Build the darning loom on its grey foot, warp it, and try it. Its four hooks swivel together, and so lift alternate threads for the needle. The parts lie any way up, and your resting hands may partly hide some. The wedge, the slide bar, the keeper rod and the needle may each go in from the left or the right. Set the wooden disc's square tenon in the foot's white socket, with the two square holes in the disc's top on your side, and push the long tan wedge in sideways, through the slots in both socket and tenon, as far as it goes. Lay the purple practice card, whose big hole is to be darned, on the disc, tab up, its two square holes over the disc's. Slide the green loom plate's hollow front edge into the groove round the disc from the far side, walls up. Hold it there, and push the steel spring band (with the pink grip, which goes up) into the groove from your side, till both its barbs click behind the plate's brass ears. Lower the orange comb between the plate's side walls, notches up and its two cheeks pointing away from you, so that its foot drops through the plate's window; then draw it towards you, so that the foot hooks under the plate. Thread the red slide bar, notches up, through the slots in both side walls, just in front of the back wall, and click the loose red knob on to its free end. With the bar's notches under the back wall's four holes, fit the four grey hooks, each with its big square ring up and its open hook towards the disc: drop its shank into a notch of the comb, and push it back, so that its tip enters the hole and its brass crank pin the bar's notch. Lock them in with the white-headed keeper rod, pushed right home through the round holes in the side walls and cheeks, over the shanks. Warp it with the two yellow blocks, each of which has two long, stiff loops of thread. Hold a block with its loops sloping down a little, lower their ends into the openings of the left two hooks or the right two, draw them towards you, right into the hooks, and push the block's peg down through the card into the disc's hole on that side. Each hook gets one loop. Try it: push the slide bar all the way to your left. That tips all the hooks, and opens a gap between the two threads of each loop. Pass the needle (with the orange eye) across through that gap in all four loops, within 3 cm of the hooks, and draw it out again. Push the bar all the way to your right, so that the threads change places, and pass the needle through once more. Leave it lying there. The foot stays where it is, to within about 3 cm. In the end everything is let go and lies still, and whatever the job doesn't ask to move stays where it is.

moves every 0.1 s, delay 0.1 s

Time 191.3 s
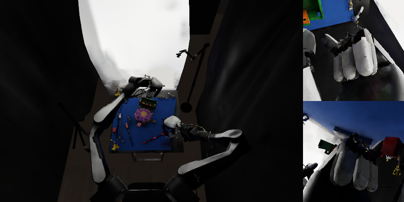C558 R522789366426558465541497409018 L502759418528577443577517561015

R517468516500509500490 L489490504498501490500
R524475521501512500490 L486498506498500489500
R528482524500515500490 L484506506497500488500
R527488522499513500490 L485511504497500490500
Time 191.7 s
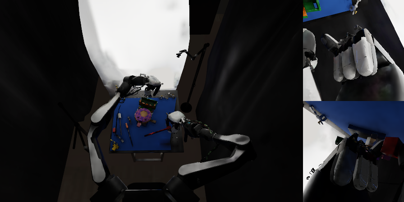C558 R529779372421557476527497404018 L500757419537571440582506557015

R526492523499514500490 L488508503498499495500
R528495527499515500490 L494503502
R523496522499513501490 L498500501
R524499523499513500490
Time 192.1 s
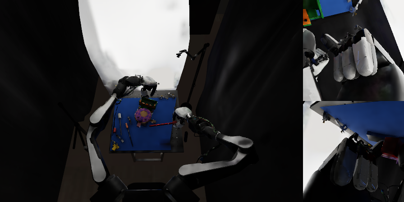C558 R539777381418557490509496400018 L496760420541568439581504558015

R525501526499515501490
R520501523499513501490
R517503522499512501490
R515505522498512502490
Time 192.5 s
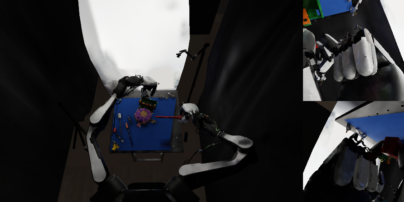C558 R548777390418557505490495401018 L496760420541568439581504558015

R513505520498511502490
R508503515499508501490
R502503513500506501490
R498504513500506502490
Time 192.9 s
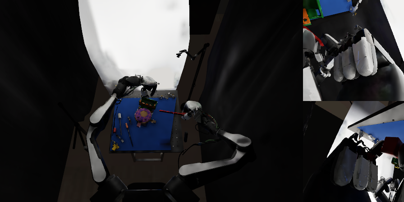C558 R553779396419557515478494403018 L496760420541568439581503558015

R497504512499505501490
R496504510499504501490
R495502509500503502490
R497503508500503501490
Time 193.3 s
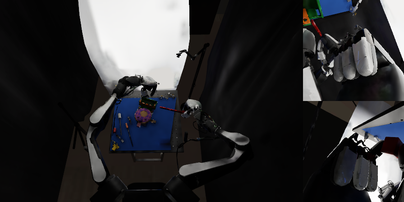C558 R553780400419556520471493404018 L496760420541568439581503558015

R498503508499503501490
R498503509499503501490
R497502507
R497501504
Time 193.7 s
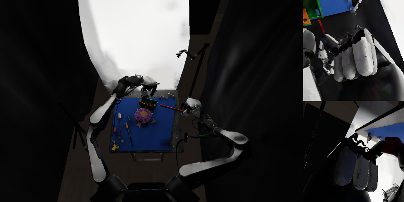C558 R554781403420556523467492406018 L496760420541568439581503558015

R498501501
hold
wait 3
R496500500
R493499500501500500490
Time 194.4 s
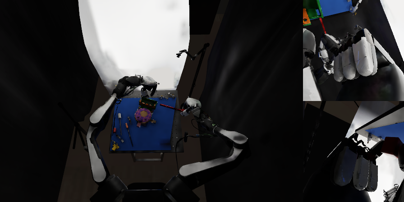C558 R553781403420556523468492406018 L496760420541568439581503558015

R490498500
R492498500
R491499500
R493500501
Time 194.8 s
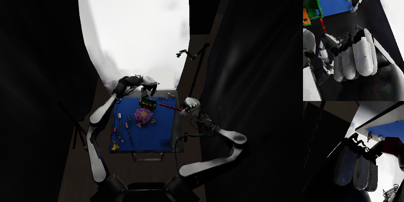C558 R551780404420556524467493406018 L496760420541568439581503558015

R494500502
R496500501
R497499500
hold
